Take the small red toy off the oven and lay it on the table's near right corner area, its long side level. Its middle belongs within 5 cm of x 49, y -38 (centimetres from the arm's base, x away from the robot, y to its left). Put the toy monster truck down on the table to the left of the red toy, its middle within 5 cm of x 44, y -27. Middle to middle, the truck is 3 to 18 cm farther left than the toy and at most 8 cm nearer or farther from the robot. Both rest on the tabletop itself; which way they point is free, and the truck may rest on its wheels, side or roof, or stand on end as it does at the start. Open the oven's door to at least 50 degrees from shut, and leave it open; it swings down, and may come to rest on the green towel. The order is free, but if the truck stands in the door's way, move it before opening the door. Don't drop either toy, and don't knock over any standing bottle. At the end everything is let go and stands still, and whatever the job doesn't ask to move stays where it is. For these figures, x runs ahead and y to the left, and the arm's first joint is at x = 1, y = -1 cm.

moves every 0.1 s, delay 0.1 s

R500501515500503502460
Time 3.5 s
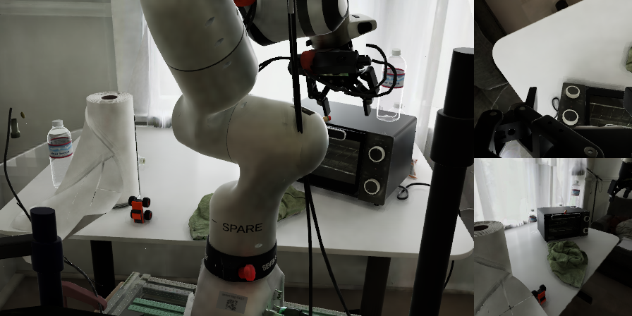C523 R556591527530594515417518552087e482493419

R501502530499505504460
R501502536499506504460
R501503547498507506467
R501505553498508507477
R502505557497509508487
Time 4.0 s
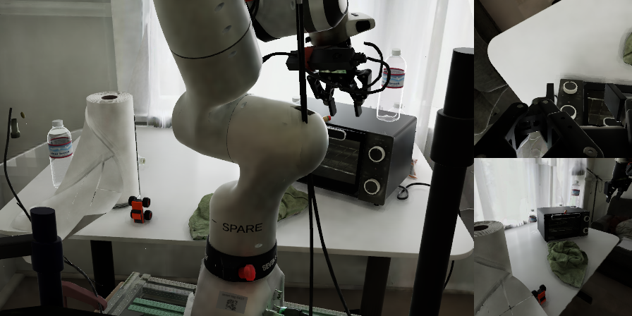C523 R555592535528595514419516556050e486491426

R502505546497507507500
R502505547497508507500
R501504548497509507500
R500503553497510508500
R500502544497507506500
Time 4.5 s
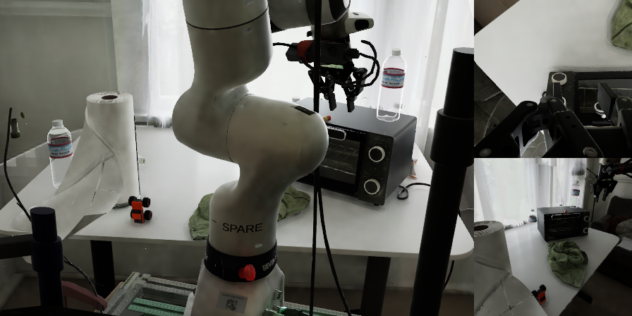C523 R556593550523597511423511563042e495488442

R500503546497507507500
R501504548497508507500
R500503552497510508500
R500502544497508507500
R500504546497507507500
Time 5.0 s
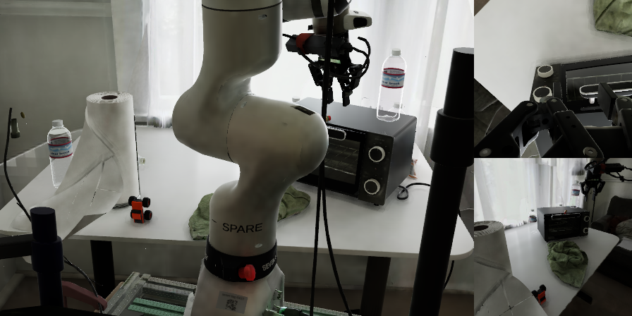C523 R557594565517598507429507570042e503489456

R500505548497507507500
R499505553498508507500
R499504544498507506500
R499508545498507506500
R499510545497508507500
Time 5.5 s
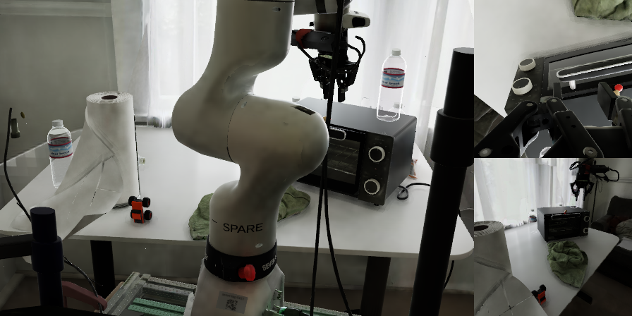C523 R557596580512599505434504575042e510493470

R499511546497509507500
R499510543497508507500
R500511538498507506500
R500511532498507506500
R499510526498506505500
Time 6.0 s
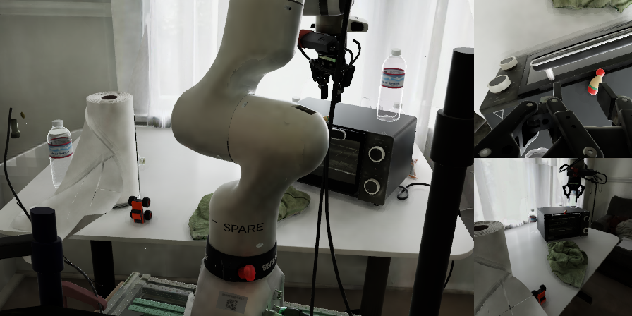C523 R557601592506600503440502580042e516499481

R498507521498505505500
R498505518498505504500
R497503516499504504500
R497503515499504503500
R497503514499504503500
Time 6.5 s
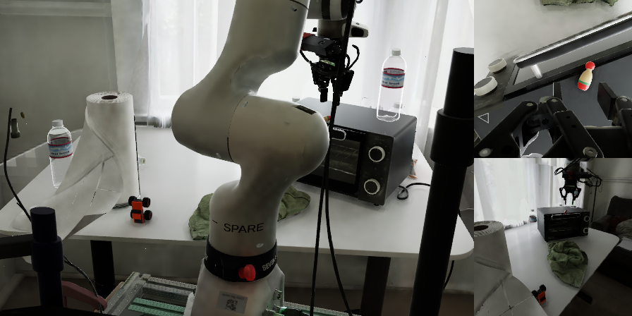C523 R558604597503600502444500583042e520503487

R497503513498504503500
R497502511498503503500
R498500509499502503500
R498499507499502502500
R498498505
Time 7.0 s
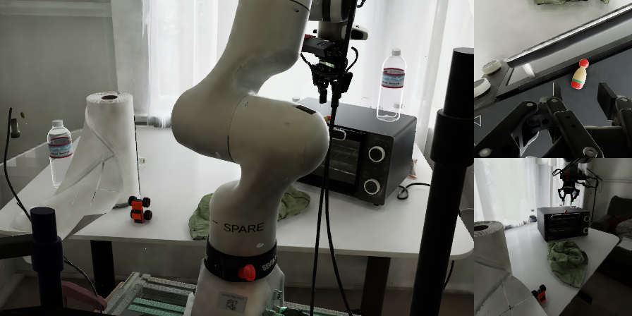C523 R558606600501600501446500584042e521505490

R498497504
R497497504
R497497503
R498498504
R498499503
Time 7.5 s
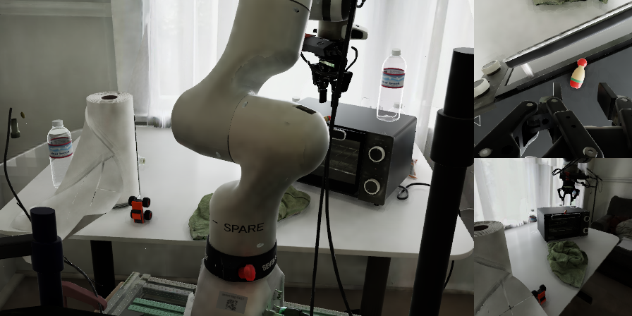C523 R557606600501600501446500584042e521506490

R498499503
R498499503
R498499503
R498499502
R499499502
hold
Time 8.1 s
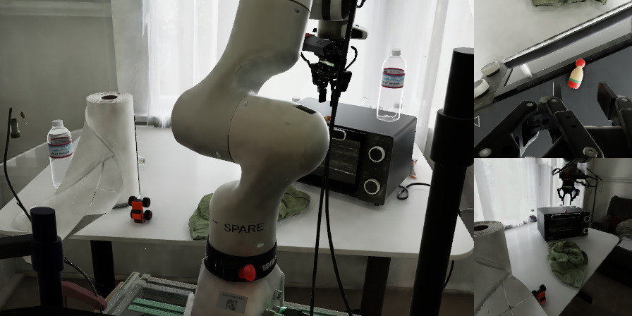C523 R557606601500600500447500585042e521506491

hold
hold
hold
R499507501500508500500
R498514501500516500500
R498522501500520500500
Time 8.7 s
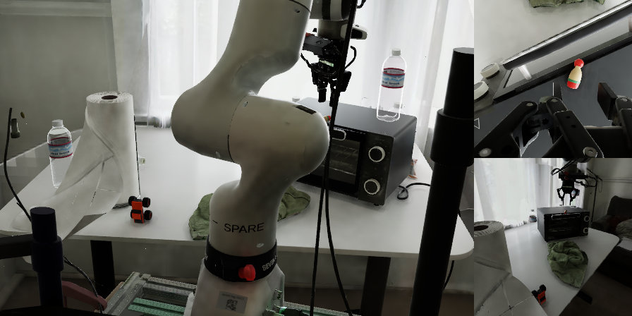C523 R557606601500600500450500587042e521507491

R499527501500521500500
R500529502501515499500
R501530501502508499500
R502525500502504499500
R502520499502502499500
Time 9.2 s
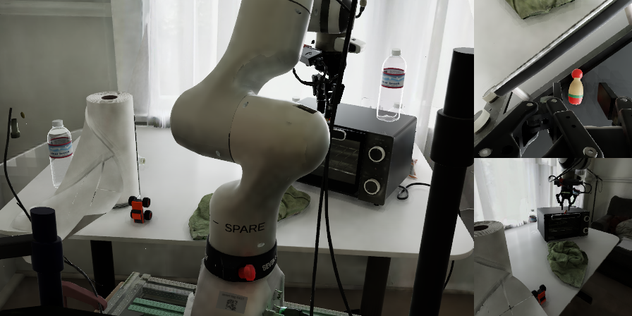C523 R556615601499600498468501595042e522509494

R502512499502501499460
R502506499502500498460
R502504498502500498460
R502505496502500498470
R502505496502500499480
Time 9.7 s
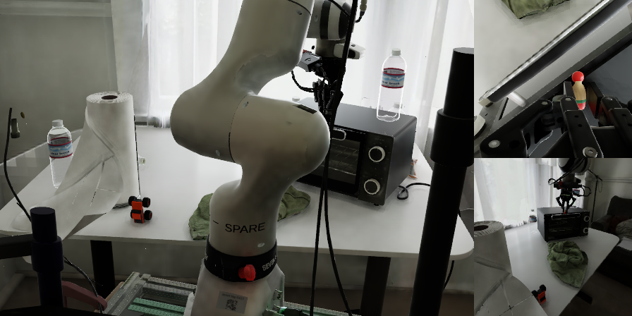C523 R556618602499600499469501595018e522510495

R501505496502500499485
R501505496502500499485
R501505496502500499485
R501505496
R501505496
R501505496
R501505496
R502498495
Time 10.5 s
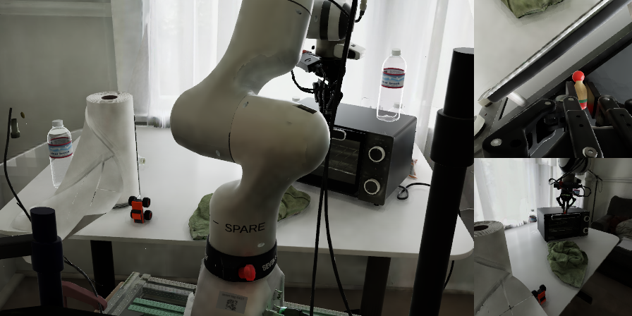C523 R556618602499600500469500595015e522510495

R502491494
R503478492
R503466490
R502467490
R500473489
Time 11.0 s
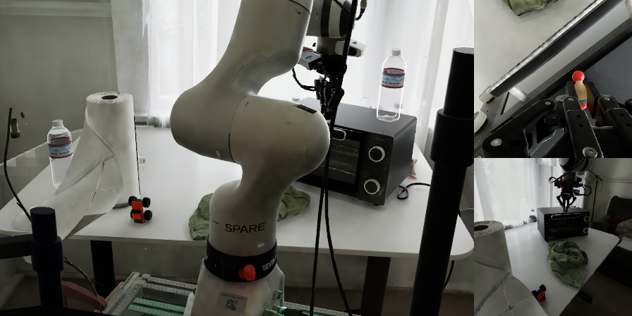C523 R557614602500600501470499595015e522509494

R499483489
R499491490
R499495490
R499495491
R499494492
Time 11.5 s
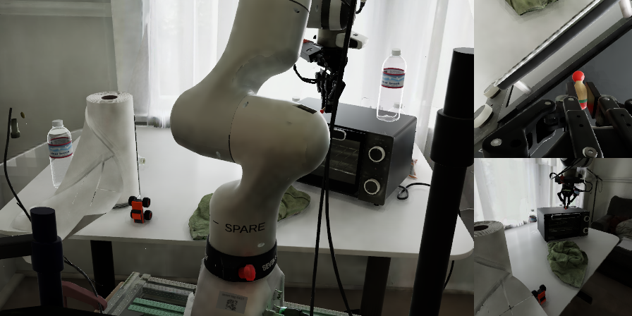C523 R557611601500600502470498595015e521507492

R499493492
R499493492
R499493492
R499493492
R499493492
R499493493
R499494494
R500497496
R500499497
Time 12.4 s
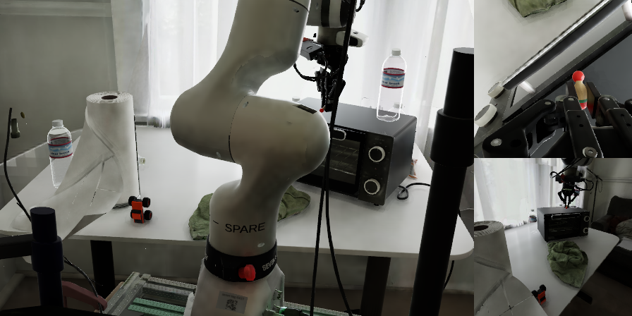C523 R557609600500600501470499595015e520506491

hold
hold
hold
R506500485500497500490
R511500471500494500490
R514500465500493500490
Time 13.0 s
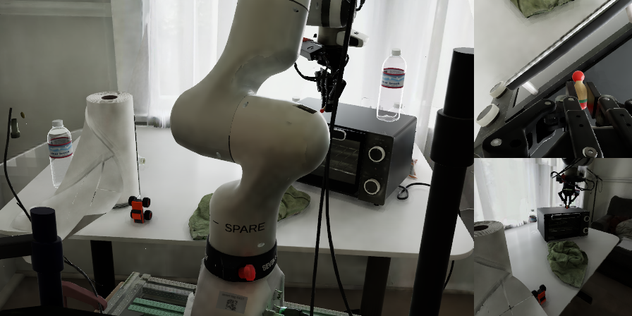C523 R557609598499600500468500595015e520505490

R517500460501492499490
R518502459502491499490
R518504458502491499490
R512504470502493499490
R514506471502493499490
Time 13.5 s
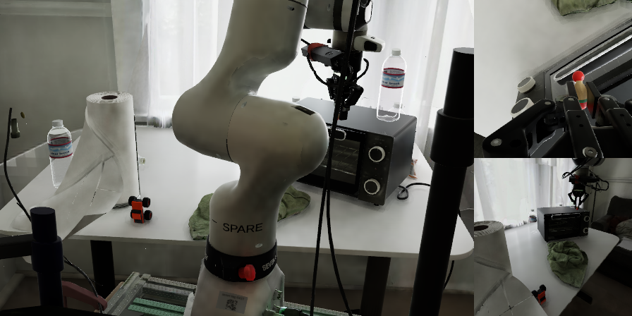C523 R564610583499600498459501591015e520500482

R516508471503492499490
R521511468503490499490
R517509476503493499490
R520511477503492499490
R522513478503491499490
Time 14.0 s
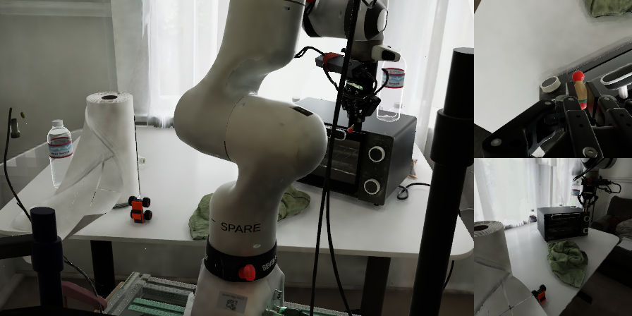C523 R571614571498600498450501587015e520497477

R526517475502490499490
R520513482502493498490
R523516483502493498490
R525518485503492498490
R530522483502490498490
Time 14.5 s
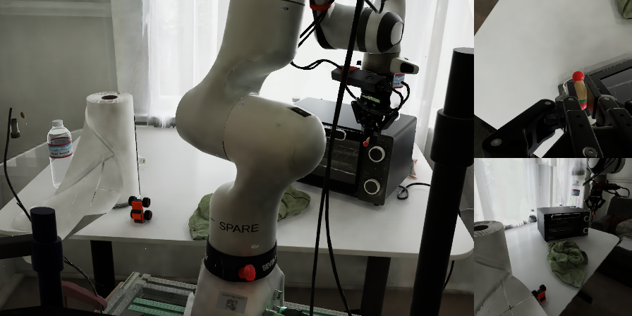C523 R578619561498600498442500582015e521497474

R524518488502493499490
R527522491502493499490
R529526493502492499490
R534532493502491499490
R528527497502493499490
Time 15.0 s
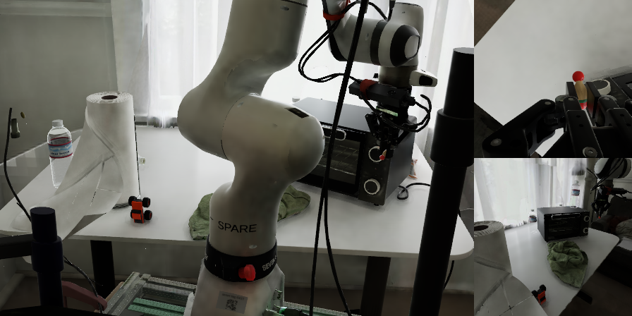C523 R587625553498600499435500576015e525498474

R530529496502493499490
R532530497502492499490
R536532495502491498490
R530526500502493498490
R533528500502493499490
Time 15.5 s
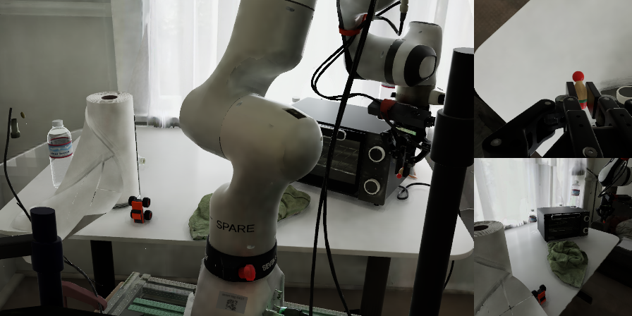C523 R596634546498600499428500570015e530501475

R536529500502492499490
R541532497502491499490
R534527501502493498490
R535530500501493498490
R535532500501493498490
